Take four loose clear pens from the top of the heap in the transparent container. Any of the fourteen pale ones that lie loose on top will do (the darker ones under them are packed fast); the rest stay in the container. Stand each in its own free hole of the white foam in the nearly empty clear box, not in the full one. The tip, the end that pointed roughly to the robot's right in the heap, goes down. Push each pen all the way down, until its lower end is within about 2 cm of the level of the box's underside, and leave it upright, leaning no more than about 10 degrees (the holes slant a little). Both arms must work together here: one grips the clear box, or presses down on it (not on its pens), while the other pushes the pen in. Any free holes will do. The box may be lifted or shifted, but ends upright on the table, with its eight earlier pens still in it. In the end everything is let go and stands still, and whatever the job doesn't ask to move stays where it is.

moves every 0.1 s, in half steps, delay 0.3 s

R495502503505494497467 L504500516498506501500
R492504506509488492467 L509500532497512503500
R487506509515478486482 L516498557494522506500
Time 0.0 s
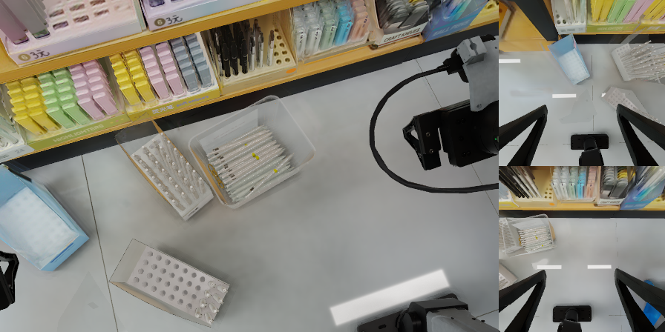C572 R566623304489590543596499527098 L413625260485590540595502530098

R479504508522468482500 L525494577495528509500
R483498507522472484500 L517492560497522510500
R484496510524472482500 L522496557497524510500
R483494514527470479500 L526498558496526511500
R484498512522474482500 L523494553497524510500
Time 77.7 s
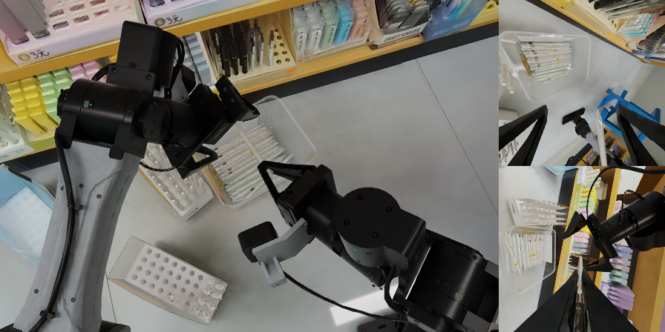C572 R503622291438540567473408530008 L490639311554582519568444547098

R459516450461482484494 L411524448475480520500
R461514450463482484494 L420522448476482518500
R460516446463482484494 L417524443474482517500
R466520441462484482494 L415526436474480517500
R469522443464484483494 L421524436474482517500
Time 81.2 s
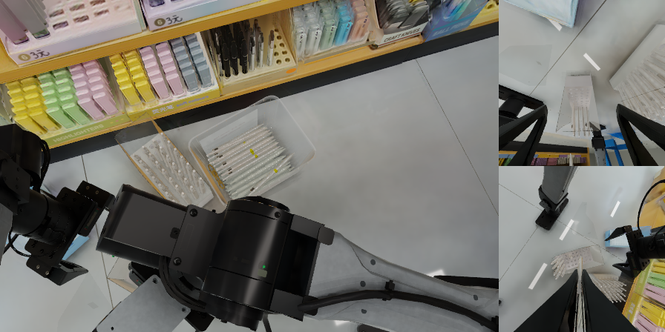C572 R471628252455588485431476568008 L436663272524596484547502588098

hold
hold
hold
hold
R499510504501500498494 L501512502495500490500
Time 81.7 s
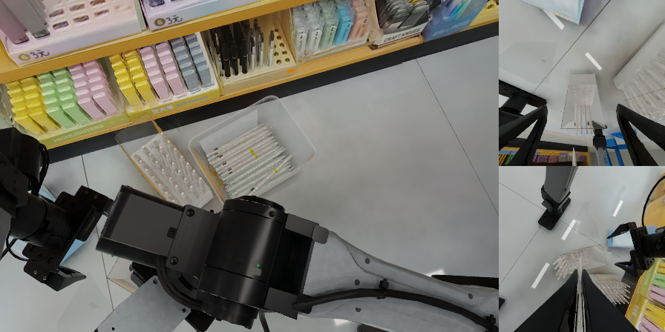C572 R472629252456589484431478569008 L436662271525595483546504589098

R498524508499502496494 L501524502490500478500
R491552508499502489494 L511536497486500471500
R484572510498500485494 L523540494485502468500
R483560509499500489494 L527528494489504474500
R480556511501500490494 L536520490495506482500
R485546508502500492494 L539518489498504487500
R485542508502500492494 L540518487499504491500
R489536507504500495494 L532508497504502495500
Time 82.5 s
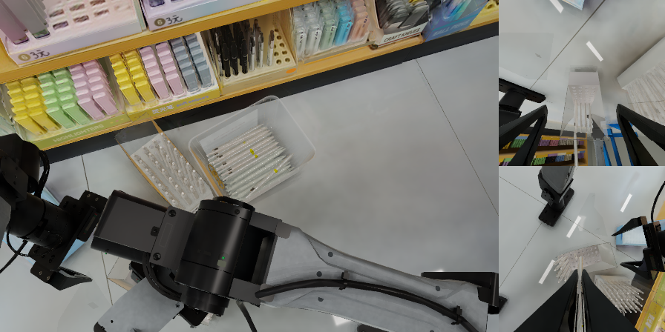C572 R470640253465592482429486569008 L438669268537589475545506589098

R491532510504502495494 L530500503509502497500
R493528508504502495494 L527496502509500497500
R493526508504502495494 L527496500507500496500
R493528508504500495494 L527496502507500498500
R496528507504500493494 L525498501507500498500
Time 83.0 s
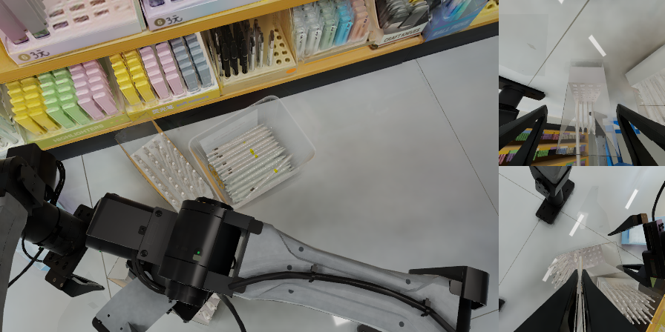C572 R468646253468593481429489569008 L442671266539588473547507588098

R496528507504500493494 L525498501505500497500
R496528507504500493494 L523498501505500497500
R496520505 L520498504505500497500
R499512504 L515496505505500497500
R501508504 L513494506507498498500
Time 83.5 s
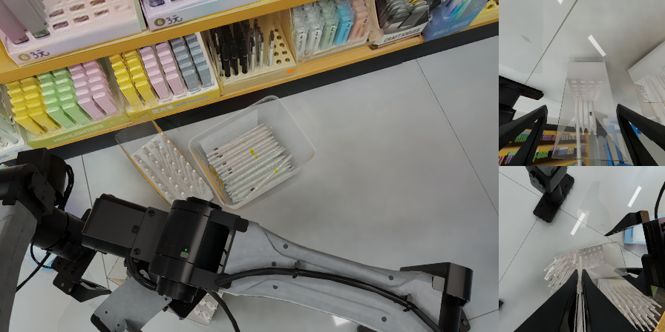C572 R467649254471594481428492569008 L445672264539588473547507588098

R501506504 L511494505507500498500
R499506504 L511494505506500495500
R501506502 L511496505506500495500
R501506502 L509498505
R500506500 L507498504
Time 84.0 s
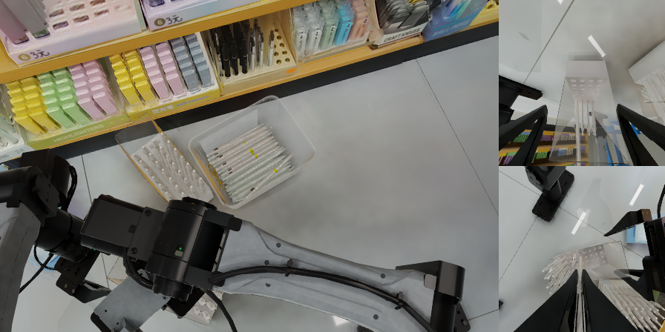C572 R467650254471594481428492569008 L446672264539588474546506588098

R500502500 L503498503
hold
hold
hold
R498506493 L499500502499500502475
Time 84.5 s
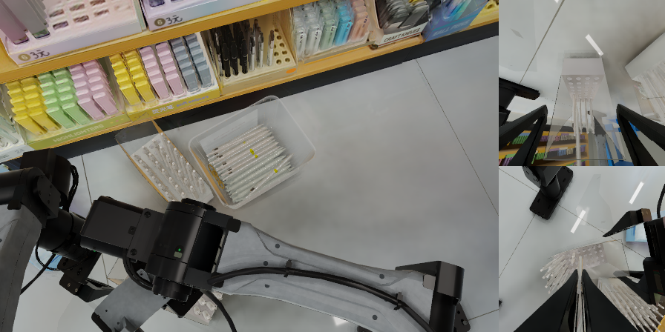C572 R467651254472594483428491569008 L447671265540588475546503589098

R495512490499500498494 L501500504499500502475
R493516488 L501500504499500502486
R494516492 L501500504
R494518498499502496494 L501500504
R496520501 L501500504
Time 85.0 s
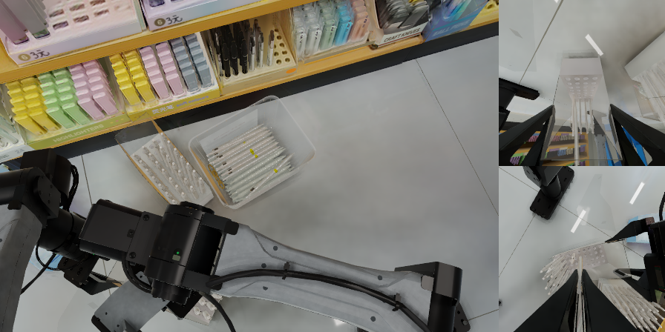C572 R467652253473595482427492568008 L447671265540588476546503589076

R495520503497502495494 L499500504
R496512501 L499500504
R498506501 L497500503
hold
hold
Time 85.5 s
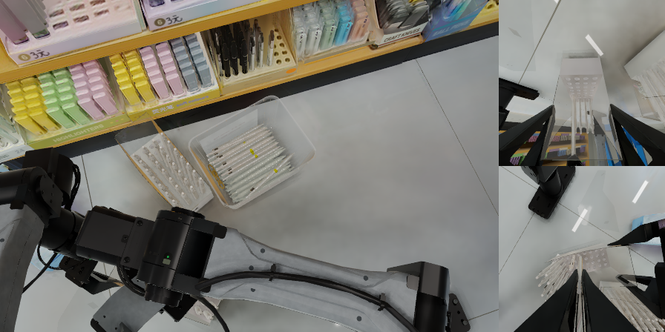C572 R466656253475595482427493568008 L448671265540588476547503588076

hold
hold
hold
hold
hold
hold
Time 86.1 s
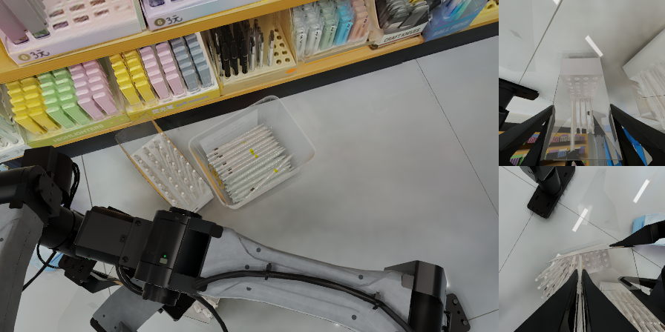C572 R465656253475595482427494568008 L447671266539589476546503589076

hold
hold
hold
hold
hold
R504504501501500498494 L501502498500500500494
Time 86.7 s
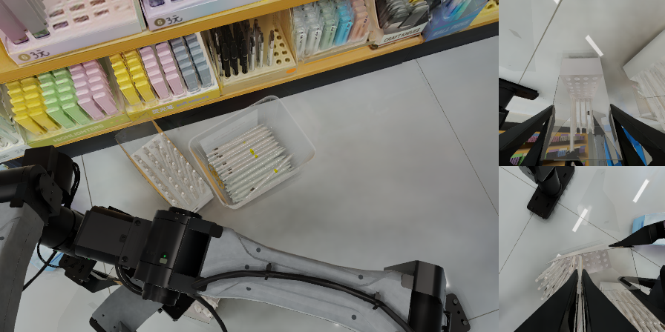C572 R465656253475595482427493568008 L447671266540589476546504589076

R505508504501498496494 L501502498500500500494
R503514505 L501502498500500500494
R501520504500498494494 L499502498500500500504
R499524504500498494494
R496526505500498494494
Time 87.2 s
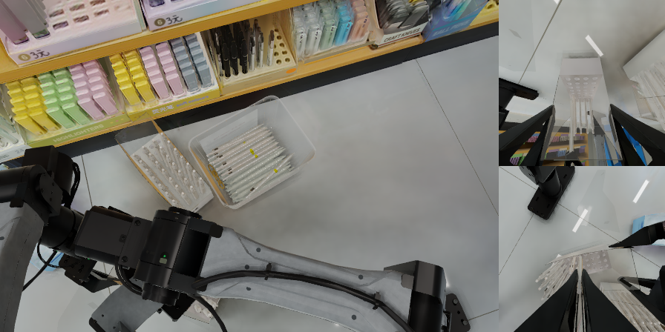C572 R465657253476595481427495568008 L447671266540589476546504589076

R499534504
R499538504
R501542504
R501540504
R498532506
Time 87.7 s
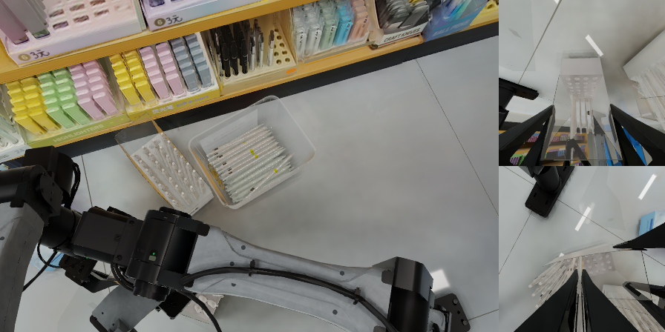C572 R465662253479596481427498568008 L448671266540588475546504589076

R501526504
R501522504
R503522505
R505528504
R505532504
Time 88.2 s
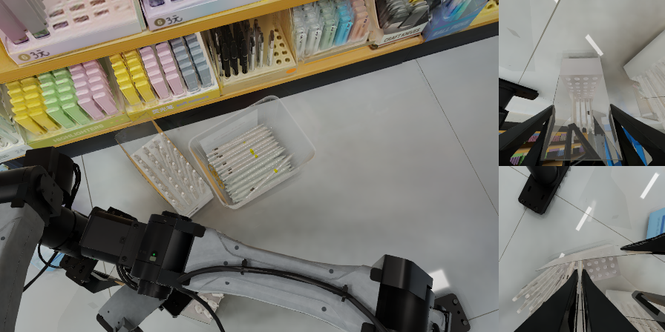C572 R465667253479596480427499568008 L448671266540588476547503588076

R503530503
R503528505
R503528505
R503528505
R503526505
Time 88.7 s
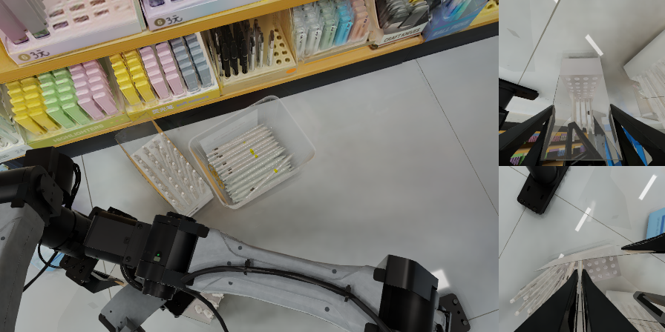C572 R465668253478596480427498568008 L448671266540588476547503588076

R503526505
R503526505
R503524505
R503524505
R503524503
R503524503
R503522505
R503522505
R503522505
R503522505
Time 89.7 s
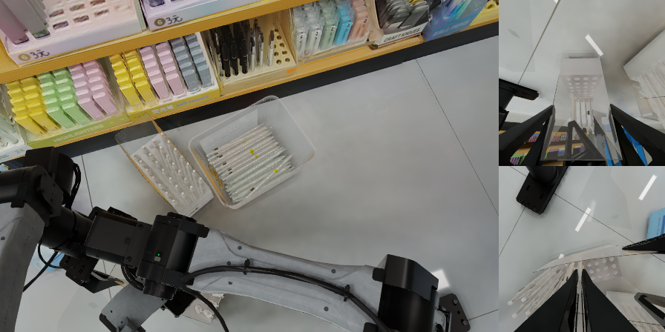C572 R465669253478595480427498568008 L448671266540588476547503588076

R503520505
R503520503
R503520505
R503520505
R503518505
R505518506
R503518505
R503518505
R505518506
R505518506
R503518503
R505516506
R505516506
R505516506
R505516506
R505516506
R505506504504500495514 L500498500500500500523
R505496504504500495508 L500498500500500500523
R503478505504500495505 L489484507504500499515
R502452507 L476470516511500497500
